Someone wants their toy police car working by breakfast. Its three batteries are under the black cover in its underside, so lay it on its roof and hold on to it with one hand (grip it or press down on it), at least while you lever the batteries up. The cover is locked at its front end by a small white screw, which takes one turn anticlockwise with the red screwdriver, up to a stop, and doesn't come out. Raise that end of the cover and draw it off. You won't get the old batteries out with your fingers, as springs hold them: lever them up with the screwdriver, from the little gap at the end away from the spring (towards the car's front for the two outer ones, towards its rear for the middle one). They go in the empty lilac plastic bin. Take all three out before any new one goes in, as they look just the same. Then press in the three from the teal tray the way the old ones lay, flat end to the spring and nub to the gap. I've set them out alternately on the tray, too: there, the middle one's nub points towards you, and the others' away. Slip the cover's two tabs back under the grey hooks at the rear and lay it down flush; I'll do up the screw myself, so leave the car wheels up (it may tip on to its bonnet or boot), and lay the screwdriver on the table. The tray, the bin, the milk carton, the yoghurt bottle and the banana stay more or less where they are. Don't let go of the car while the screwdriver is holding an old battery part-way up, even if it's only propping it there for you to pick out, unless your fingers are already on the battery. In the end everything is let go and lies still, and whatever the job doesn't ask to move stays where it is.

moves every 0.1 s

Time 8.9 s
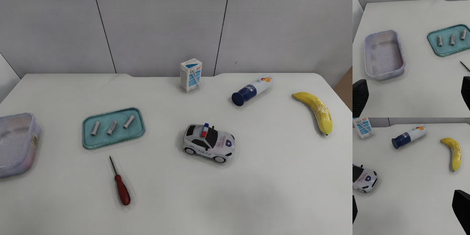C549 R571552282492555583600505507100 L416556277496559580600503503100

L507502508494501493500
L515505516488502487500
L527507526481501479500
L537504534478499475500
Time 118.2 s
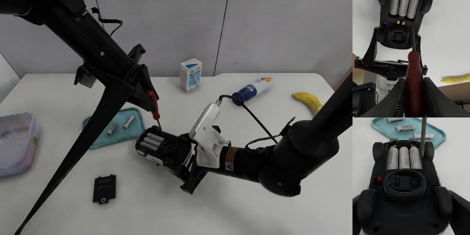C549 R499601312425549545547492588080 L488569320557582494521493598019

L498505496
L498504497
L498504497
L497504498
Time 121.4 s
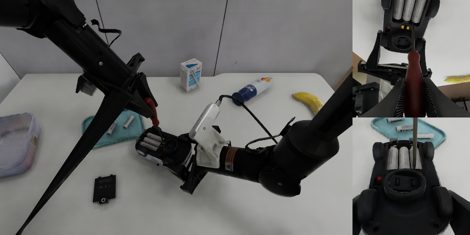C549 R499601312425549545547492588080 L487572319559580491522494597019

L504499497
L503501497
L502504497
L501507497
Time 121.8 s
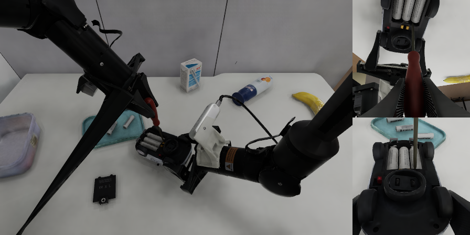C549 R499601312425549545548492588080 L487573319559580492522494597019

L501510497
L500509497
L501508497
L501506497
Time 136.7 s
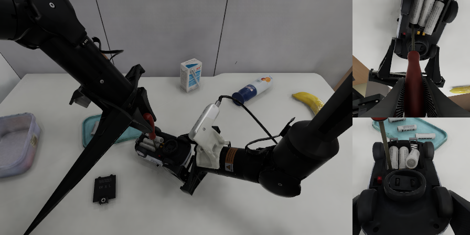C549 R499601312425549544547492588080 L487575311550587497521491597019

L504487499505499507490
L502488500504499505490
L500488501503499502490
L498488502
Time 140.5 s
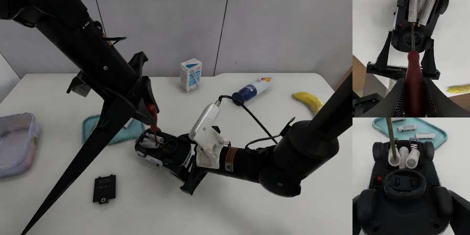C549 R499601312425549544547492588080 L487568312547588501518489598019

L478491513494487493490
L475496515493484491490
L472501516492483491490
L470505516492483492490
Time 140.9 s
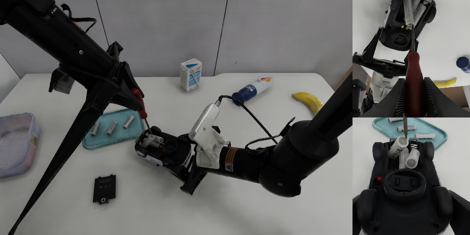C549 R499601312425549544547492588080 L480565319556582505498495600019

L477509512494487494490
L485511507496491496490
L500509501498496496490
L506511498498498497490
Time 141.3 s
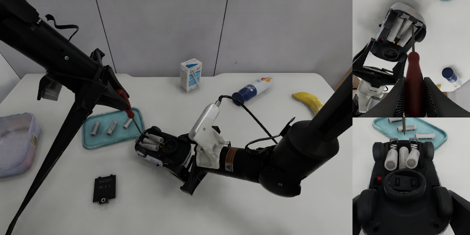C549 R499601312425549544547492588080 L473570322557582509487498599019

L507507497498499497490
L507502497498500497490
L507498496
L506497496
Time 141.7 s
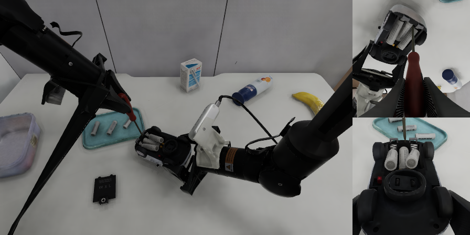C549 R499601312425549544547492588080 L473572322558581509487499599019

L506497496
L505497496
L504498496
L503498496
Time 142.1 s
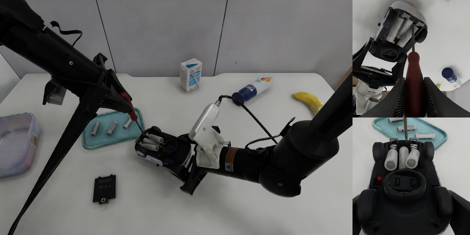C549 R499601312425549544547492588080 L474572322559580509486499599019

L503499497
L502499498
L501499498
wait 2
L501501499
L501503498
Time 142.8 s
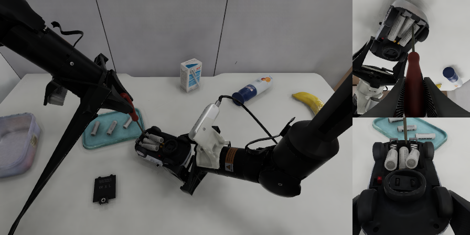C549 R499601312425549544547492588080 L475572322559580508487500599019

L501505498
L501505499502500500490
L501505500
L500505502
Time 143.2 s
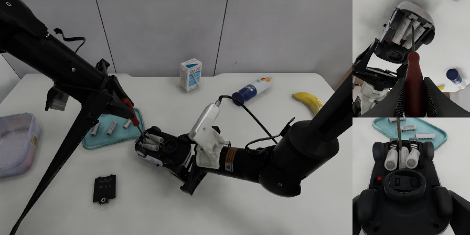C549 R499601312425549544547492588080 L475574320559580507488501599019

L500502503
L500501503
L499501504
L499501504
L500501504
L499501504
L499501504
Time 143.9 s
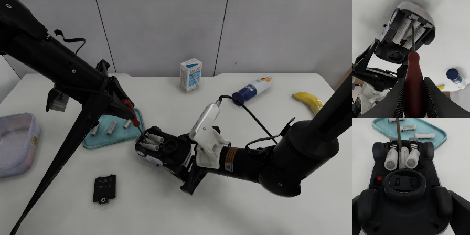C549 R499601312425549544547492588080 L475574320560580507488500599019

L499501504
L499501503
L499500503
L499501503
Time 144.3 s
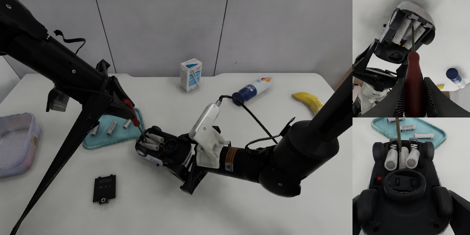C549 R499601312425549545547492588080 L475574320560580508488500599019

L499500503
L499500502
L499500502
L499501502
L499500502
L499500502
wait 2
L499500503
L499500504
L499500505
L499500506
L499500506
L499501505
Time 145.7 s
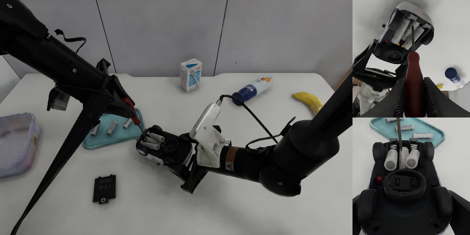C549 R499601313426549545548492588080 L475574321560580508487499599019

L499501504
L499500504
L499501504
L499501503
L499500503
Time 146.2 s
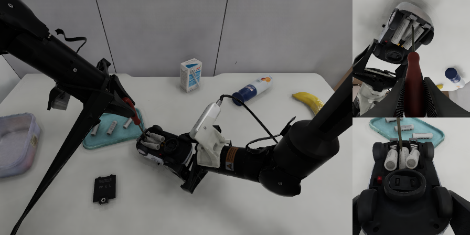C549 R499601313426549545548492587080 L476574321560580508488500599019

L499500502
L499500502
hold
hold
L500500504
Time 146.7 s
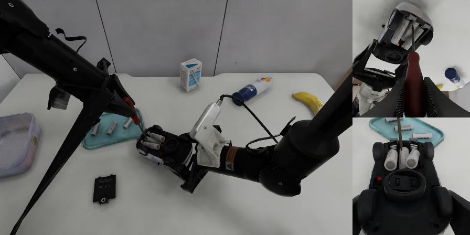C549 R499601313426549545548492587080 L475574321560580507488500599019

L500500506
L500500505
L500500504
L500500504
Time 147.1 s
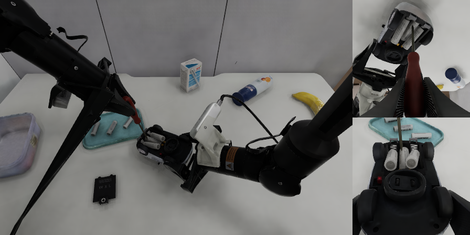C549 R500601313426549546548492587080 L475574322560580507488501599019

L500500504
L500500504
L499500504
L499500503
L499500503
L499500503
L499500503
L500500503
L500500503
L499500503
L497500504
L494501505
L495501504
L497501503
L501502499
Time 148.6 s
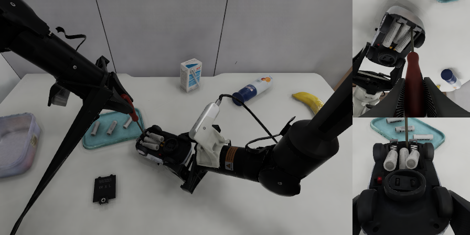C549 R499601313425549545547490588080 L474575324559580509487498599019

L503502495
L504503494
L505505493
L505506493
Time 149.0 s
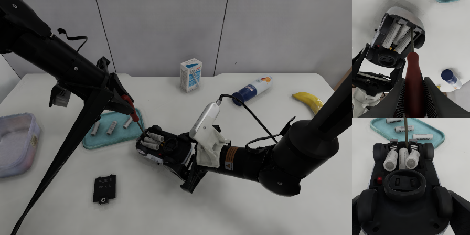C549 R499601313425549545548492587080 L474575324559580509488498599019

L506506492
L505506492
L504505493
L503505493
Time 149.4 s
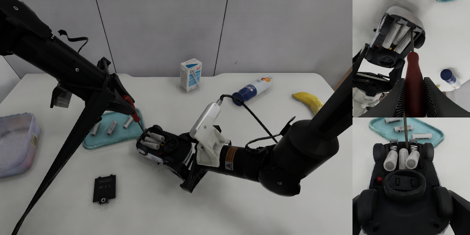C549 R499601313426549545549493587080 L475576324559580510487497599019

L503505492
L503505493
L503505493
L503503492497500499490
L502501492497500499490
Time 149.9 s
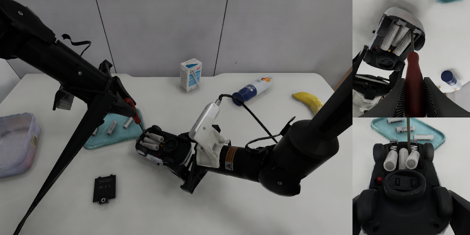C549 R499601313425549545547490588080 L475577324559580510487497599019

L502499493
L502499493
L502499494
L501499494
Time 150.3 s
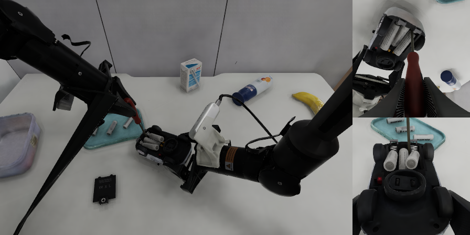C549 R499601313425549545547491588080 L475577324559580510487497599019

L501499494
L501499495
L501499496
L501499497
L501499497
L500499497
L501499497
L501499498
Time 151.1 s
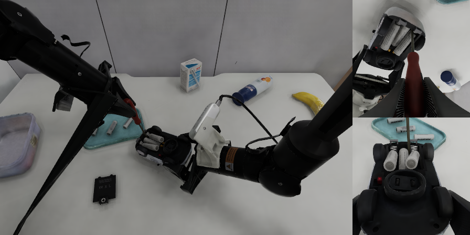C549 R499601312425549545547492588080 L475577324559580510486498599019

L500499498
L500499498
L500499498
hold
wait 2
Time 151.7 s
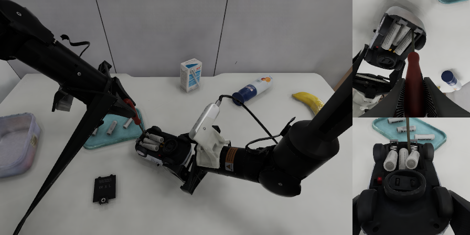C549 R499601312425549544547492588080 L475577323559580510486498599019

hold
L500497499
L499494499
L498491500499500499490
L498489500
L498487501
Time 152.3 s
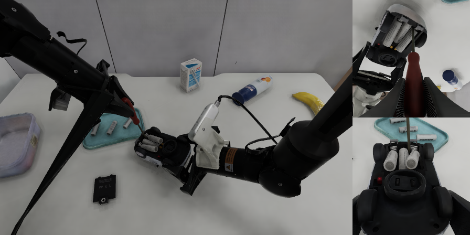C549 R498601312425549544546492589080 L474575323560580508487500599019

L499486502
R501500502 L499486502501500498490
R501500502 L498489504
R501500502 L497492505503499499490
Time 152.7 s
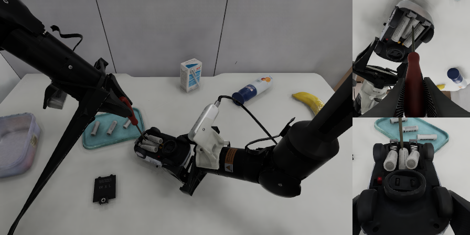C549 R498601311425549544546492588080 L474573320561579505488503599019

L497494505504499499490
L498496505504499500490
L499499505503499500490
L499501505503499500490
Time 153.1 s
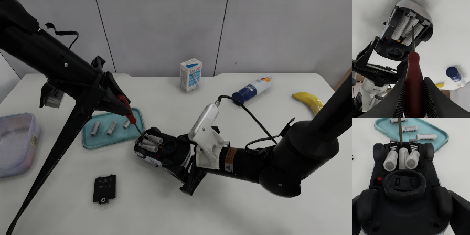C549 R498601312425549544546492588080 L473572320561579505488503599019

L500503506503499500490
L500502506503499500490
L500500508503498500490
L500500508504498500490
L500500508504498500490
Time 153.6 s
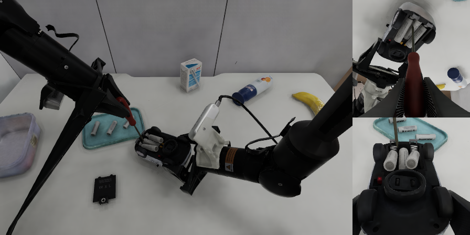C549 R499601312425549544547492588080 L473572319561579505488503599019

L500500508504498500490
L501499508503499499490
L501499506
L500499504
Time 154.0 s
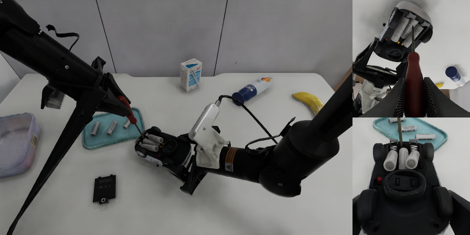C549 R499601312425549544547492588080 L474572320561579507488501599019

L500500503
L499500502
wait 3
L500501501
L499502502
L498502502
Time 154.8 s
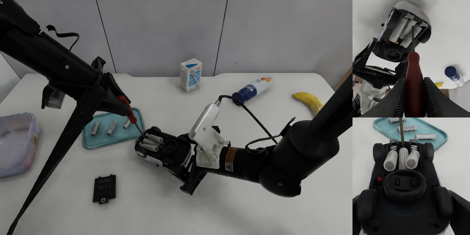C549 R499601312425549544546492588080 L473573321561579507488501599019

L498502503
L498502502
L499502502
L500502501
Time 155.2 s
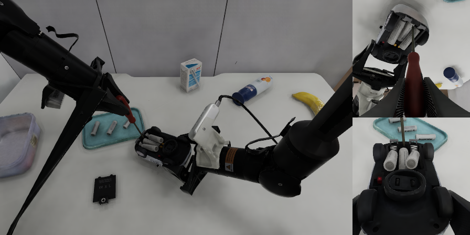C549 R499601312425549544546492588080 L472573322561579507488501599019

L500503500
L500502500
hold
hold
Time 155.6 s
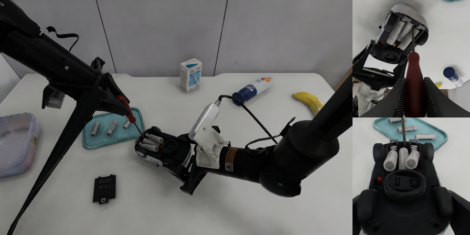C549 R499601312425549544546492588080 L473574322562579507488500599019

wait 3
L498502500
L497503500
L496503499
L495503499
L496502498
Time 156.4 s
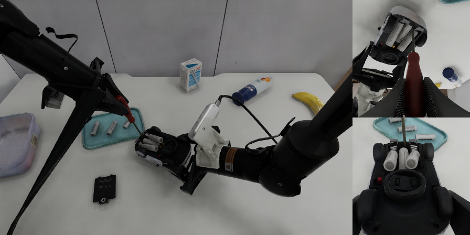C549 R499601312425549544546492588080 L472574323562578508487500599019

L497502498
L498504497
L499506497
L500507497
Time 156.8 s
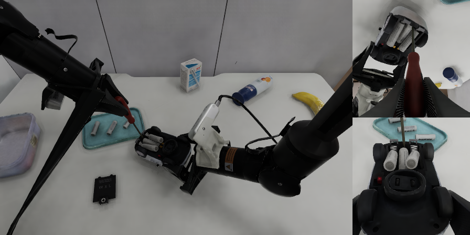C549 R499601312425549544546492588080 L472574322562578507488500599019

L500508497
L500509497
L500510497
L500509497
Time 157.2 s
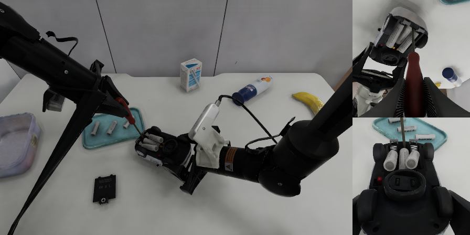C549 R499601312425549544547492588080 L472575322562578508487500599019

L500508497
L500507497
L500507497
L499506497
